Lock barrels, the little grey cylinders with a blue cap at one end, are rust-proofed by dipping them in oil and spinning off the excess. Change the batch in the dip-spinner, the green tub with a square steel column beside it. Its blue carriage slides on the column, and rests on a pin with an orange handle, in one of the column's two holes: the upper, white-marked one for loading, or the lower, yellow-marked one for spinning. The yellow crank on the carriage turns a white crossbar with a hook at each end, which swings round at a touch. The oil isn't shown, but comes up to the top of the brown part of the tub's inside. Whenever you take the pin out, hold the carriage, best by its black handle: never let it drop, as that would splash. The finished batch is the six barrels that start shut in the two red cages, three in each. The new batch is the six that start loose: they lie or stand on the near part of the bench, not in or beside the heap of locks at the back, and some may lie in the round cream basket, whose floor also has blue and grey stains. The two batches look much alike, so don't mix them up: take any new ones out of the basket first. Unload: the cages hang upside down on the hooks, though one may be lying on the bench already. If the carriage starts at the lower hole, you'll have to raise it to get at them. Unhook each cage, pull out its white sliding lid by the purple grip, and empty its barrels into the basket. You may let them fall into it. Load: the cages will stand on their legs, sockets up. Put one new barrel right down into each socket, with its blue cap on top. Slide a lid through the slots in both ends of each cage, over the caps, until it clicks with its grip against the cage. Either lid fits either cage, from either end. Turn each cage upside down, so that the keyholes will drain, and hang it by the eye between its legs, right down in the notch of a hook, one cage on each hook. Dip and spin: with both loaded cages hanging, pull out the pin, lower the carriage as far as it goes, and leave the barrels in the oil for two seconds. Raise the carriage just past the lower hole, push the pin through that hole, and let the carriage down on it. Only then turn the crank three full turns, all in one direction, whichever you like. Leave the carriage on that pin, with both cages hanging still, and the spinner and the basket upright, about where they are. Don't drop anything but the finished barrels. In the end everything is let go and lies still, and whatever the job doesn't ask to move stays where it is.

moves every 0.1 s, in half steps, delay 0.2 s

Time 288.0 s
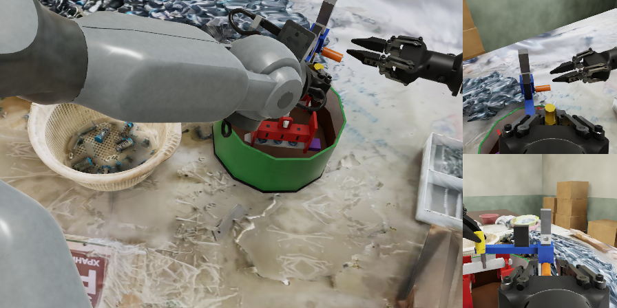C555 R582666430410519539540499592030e668638310 L564661406548557567582499442017e460574319

L484502475
L478502483
L472502488
L467502491
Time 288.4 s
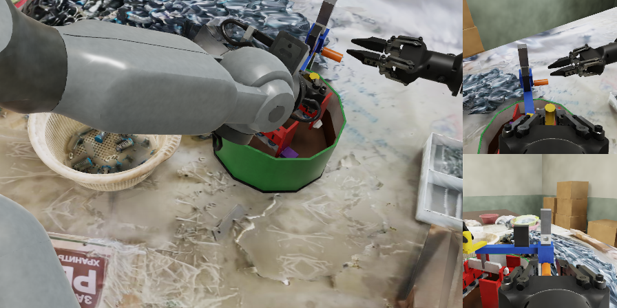C555 R582666430410519539540499592030e668638310 L561661401548557567581499442017e456573316

L467502493
L468502495
L469502506
L470502512
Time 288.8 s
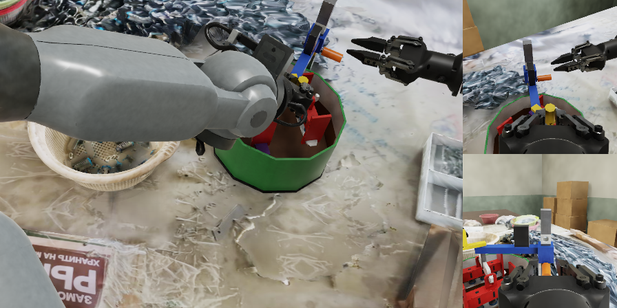C555 R582666430410519539540499592030e668638310 L556661399549557566581499442017e452573313

L468502518
L464502523
L464502525
L471502529
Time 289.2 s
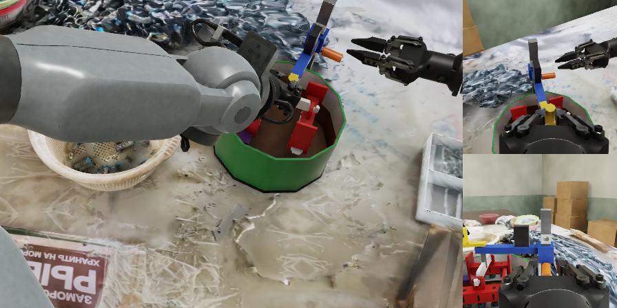C555 R582666430410519539540499592030e668638310 L553661399550557565580498441017e449573311

L483502531
L489502532
L493502531
L495502526
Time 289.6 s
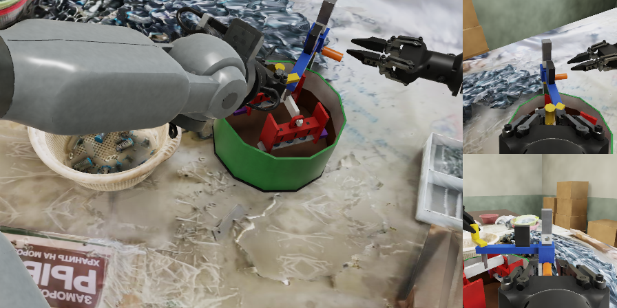C555 R582666430410519539540499592030e668638310 L548661405548557567582499442017e449573311

L504502524
L511502526
L515502527
L518502524
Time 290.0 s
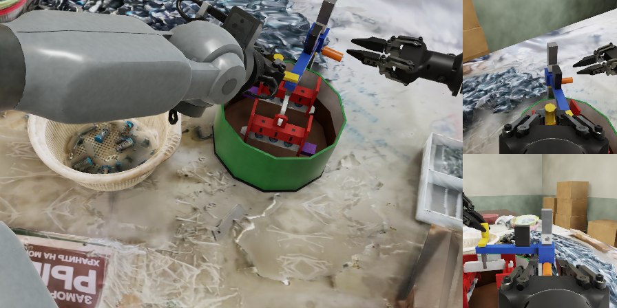C555 R582666430410519539540499592030e668638310 L548661410548557567582499442017e451574313

L517502521
L522502512
L523502506
L528502504
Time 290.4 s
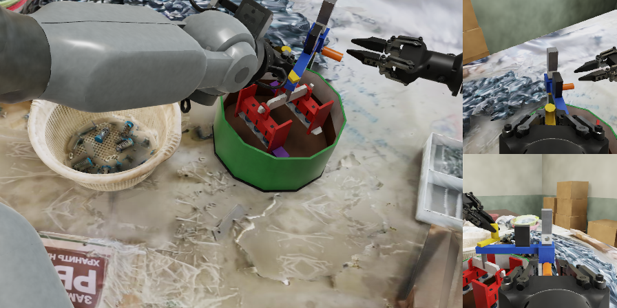C555 R582666430410519539540499592030e668638310 L552661415548557567581499442017e455575316

L531502502
L529502500
L525502492
L521502485
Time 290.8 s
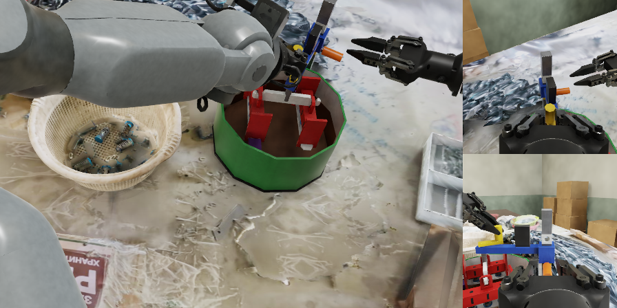C555 R582666430410519539540499592030e668638310 L557661416548557567581499442017e459575319

L522502481
L525502476
L523502475
L513502475
